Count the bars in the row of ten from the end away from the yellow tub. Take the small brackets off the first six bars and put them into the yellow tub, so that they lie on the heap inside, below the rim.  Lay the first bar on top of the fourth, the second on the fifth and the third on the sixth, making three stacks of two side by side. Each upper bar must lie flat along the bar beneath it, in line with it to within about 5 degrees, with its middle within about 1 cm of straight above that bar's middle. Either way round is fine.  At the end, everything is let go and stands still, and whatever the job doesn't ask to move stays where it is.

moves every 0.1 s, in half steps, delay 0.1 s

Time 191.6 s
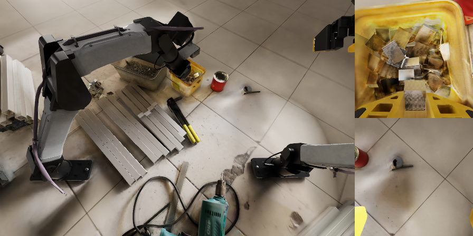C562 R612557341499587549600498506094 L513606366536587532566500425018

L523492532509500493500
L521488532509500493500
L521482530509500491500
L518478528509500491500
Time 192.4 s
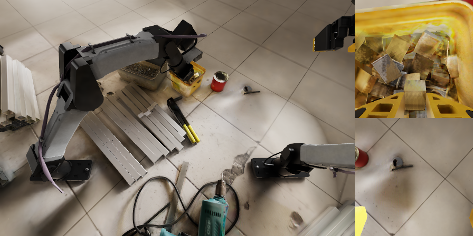C562 R612557341499587549600498506094 L517612369537587532566500425018

L512476523509500493500
L510476521507500493500
L508472521509500493500
L508472519507500493500
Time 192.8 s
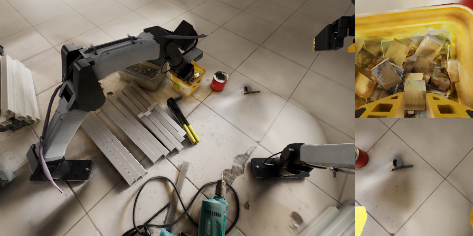C562 R612557341499587549600498506094 L517613369537587532566500425018

L506472519507500493500
L507476517507500495500
L503484512504500496500
L501490508
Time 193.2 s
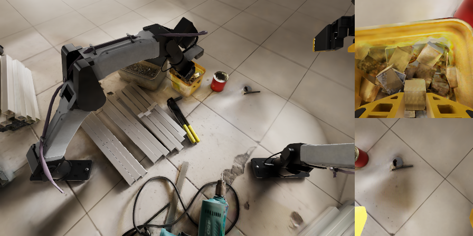C562 R612557341499587549600498506094 L518610371539586534566500425018

L500498504
hold
hold
hold
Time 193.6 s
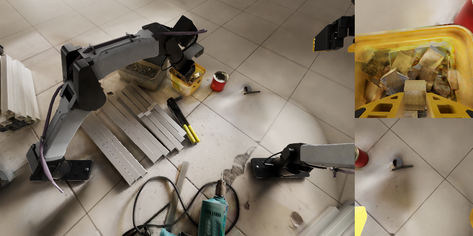C562 R612557341499587549600498506094 L518609372539585535566500425018

hold
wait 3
L500500500500500500519
L500500500500500500519
L500500500500500500511
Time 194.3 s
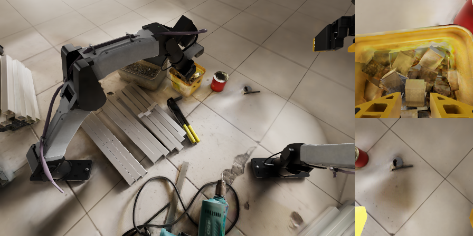C562 R612557341499587549600498506094 L518609372539585535566500425030

hold
hold
hold
L491454491505500494500
L481408484509500491500
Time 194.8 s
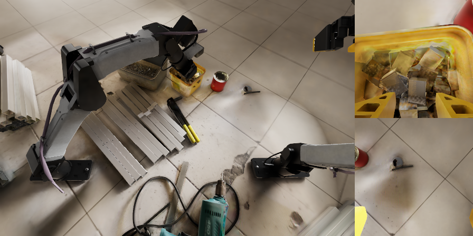C562 R612557341499587549600498506094 L518609372539585535566500425036

L465410469506514501500
L455406460505528507500
L442430449505540512500
L433460440502548518500
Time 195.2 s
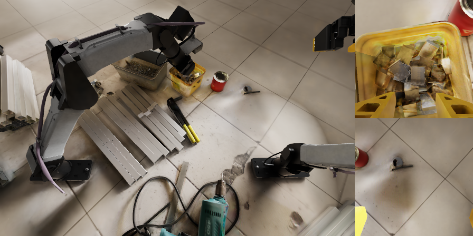C562 R612557341499587549600498506094 L513600368540586533559504419036

L426478429500552522500
L428478425500554520500
L428474423502556518500
L428470423502556518500
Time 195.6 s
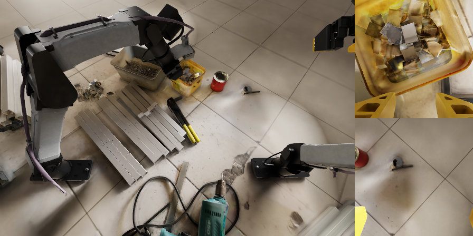C562 R612557341499587549600498506094 L501602359534592521537508407036

L451470443503542510500
L451474445503540510500
L441484437501542514500
L445484443499534512500
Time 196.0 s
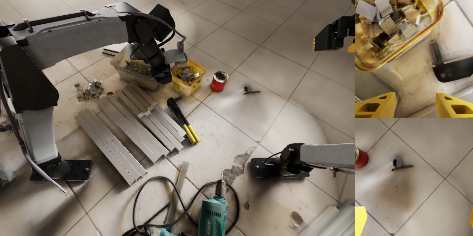C562 R612557341499587549600498506094 L494601352530594516518510402036

L445480441501536510500
L438482434501538510500
L442484435499534510500
L440484434501536510500
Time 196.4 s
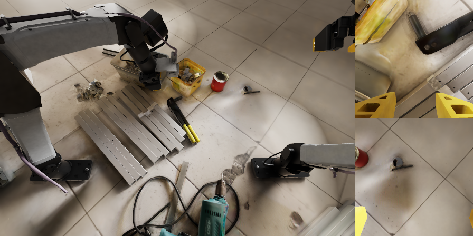C562 R612557341499587549600498506094 L485601343523597509498510401036

L436488432501536510500
L432492428499536512500
L432492428501536510500
L430496426501536512500
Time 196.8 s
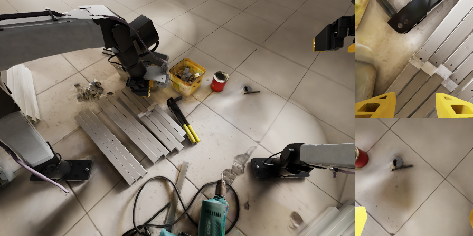C562 R612557341499587549600498506094 L476602334518598505480508402036

L426498423501536512500
L426500423503536514500
L425502421503538514500
L427504421503538514500
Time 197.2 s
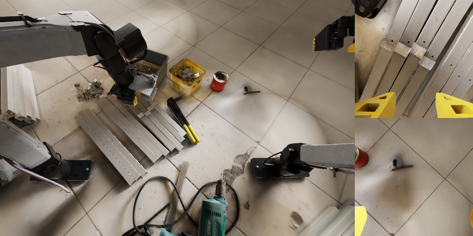C562 R612557341499587549600498506094 L466602326513599502466506406036

L429506419501540514500
L429506421501538516500
L430508426501536516500
L447506443503528510500
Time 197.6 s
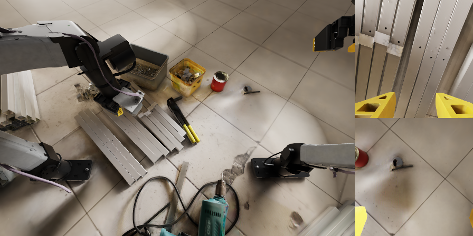C562 R612557341499587549600498506094 L456603315506600500450503414036

L454506450501524508500
L456506452501522510500
L456508452499520510500
L460506456499518508500
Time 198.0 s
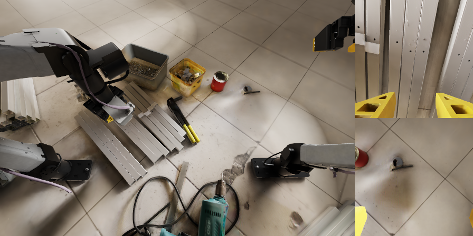C562 R612557341499587549600498506094 L450604309501600501439502421036

L463506461499516508500
L469506463499514506500
L471506465499512506500
L471506465499510506500
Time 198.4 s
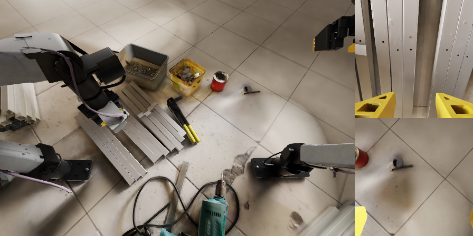C562 R612557341499587549600498506094 L447604306499600501435500424036

L469506467499510506500
L471506467499510506500
L474506472499508506500
L478506476498506504500
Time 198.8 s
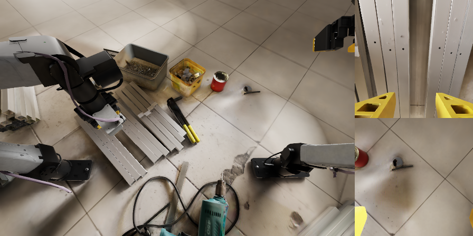C562 R612557341499587549600498506094 L445604304498600502432500426036

L480506478
L480506478
L480506478
L482506480
